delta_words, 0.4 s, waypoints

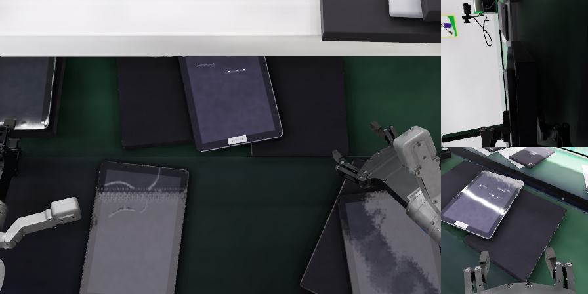R 217 940 307, -51 42 75, 80 -8 59, 70. L -361 1040 360, 9 20 97, -1 98 -20, 32. Camera 1098, 0 95 31, 100 0 0

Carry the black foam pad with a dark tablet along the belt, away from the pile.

R right 0 tipaway 0 open 1 L left 2 down 10 away 6 tipnear 15 ccw 1 tipleft 2 open 17
